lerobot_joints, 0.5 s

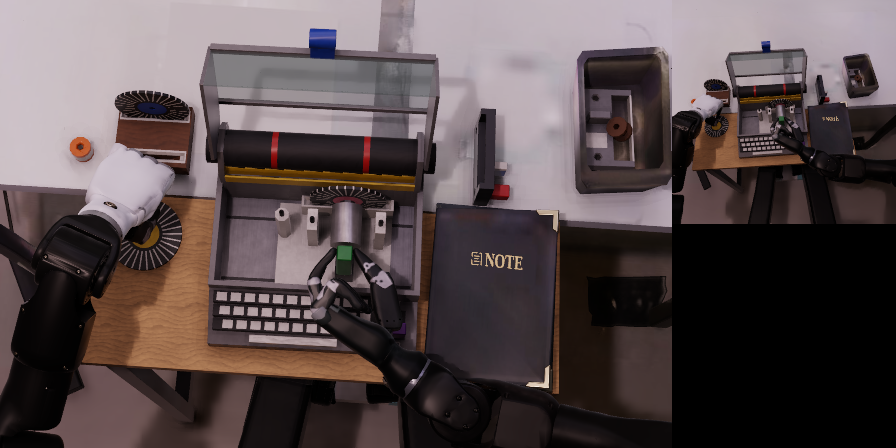R joints -44 -27 78 -8 -142 12 21, 468 -43 107, 97 3 -26, -1 100 9, 18, tips -28 94 160, -33 136 174, -34 100 113, -51 109 108, -69 116 101. L joints -39 23 -10 14 68 -8 -55, 544 186 38, -10 2 -99, 93 -35 -10, 0, tips -11 119 148, -8 151 143, 8 124 97, 22 122 94, 44 125 93. Camera 157 -28 1267, 28 -1 -96, -2 -100 0
{"right_j1.pos": -44.1, "right_j2.pos": -27.3, "right_j3.pos": 77.9, "right_j4.pos": -7.7, "right_j5.pos": -141.9, "right_j6.pos": 12.5, "right_j7.pos": 21.3, "right_grip.pos": 28, "right_thumb_x.pos": -28.2, "right_thumb_y.pos": 93.7, "right_thumb_z.pos": 159.6, "right_index_x.pos": -32.8, "right_index_y.pos": 135.8, "right_index_z.pos": 174.1, "right_middle_x.pos": -34.5, "right_middle_y.pos": 99.7, "right_middle_z.pos": 112.9, "right_ring_x.pos": -50.7, "right_ring_y.pos": 108.5, "right_ring_z.pos": 108.0, "right_little_x.pos": -69.5, "right_little_y.pos": 116.0, "right_little_z.pos": 100.9, "left_j1.pos": -39.5, "left_j2.pos": 22.6, "left_j3.pos": -10.1, "left_j4.pos": 14.2, "left_j5.pos": 67.9, "left_j6.pos": -8.2, "left_j7.pos": -54.9, "left_grip.pos": 0, "left_thumb_x.pos": -10.7, "left_thumb_y.pos": 119.1, "left_thumb_z.pos": 148.1, "left_index_x.pos": -8.5, "left_index_y.pos": 150.8, "left_index_z.pos": 142.9, "left_middle_x.pos": 7.6, "left_middle_y.pos": 123.8, "left_middle_z.pos": 97.0, "left_ring_x.pos": 22.5, "left_ring_y.pos": 122.4, "left_ring_z.pos": 93.5, "left_little_x.pos": 44.0, "left_little_y.pos": 125.0, "left_little_z.pos": 93.4}

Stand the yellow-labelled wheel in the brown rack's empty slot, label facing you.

{"right_j1.pos": -44.4, "right_j2.pos": -27.7, "right_j3.pos": 77.8, "right_j4.pos": -7.9, "right_j5.pos": -141.5, "right_j6.pos": 12.5, "right_j7.pos": 21.0, "right_grip.pos": 0, "right_thumb_x.pos": -28.1, "right_thumb_y.pos": 93.6, "right_thumb_z.pos": 159.7, "right_index_x.pos": -32.8, "right_index_y.pos": 135.3, "right_index_z.pos": 174.0, "right_middle_x.pos": -34.4, "right_middle_y.pos": 99.7, "right_middle_z.pos": 112.8, "right_ring_x.pos": -50.7, "right_ring_y.pos": 108.5, "right_ring_z.pos": 108.0, "right_little_x.pos": -69.5, "right_little_y.pos": 116.0, "right_little_z.pos": 100.9, "left_j1.pos": -42.3, "left_j2.pos": 24.8, "left_j3.pos": -13.8, "left_j4.pos": 22.3, "left_j5.pos": 64.6, "left_j6.pos": -9.4, "left_j7.pos": -51.8, "left_grip.pos": 0, "left_thumb_x.pos": -10.7, "left_thumb_y.pos": 119.1, "left_thumb_z.pos": 148.2, "left_index_x.pos": -8.5, "left_index_y.pos": 150.7, "left_index_z.pos": 142.9, "left_middle_x.pos": 7.6, "left_middle_y.pos": 123.8, "left_middle_z.pos": 97.0, "left_ring_x.pos": 22.5, "left_ring_y.pos": 122.4, "left_ring_z.pos": 93.5, "left_little_x.pos": 44.0, "left_little_y.pos": 125.0, "left_little_z.pos": 93.4}
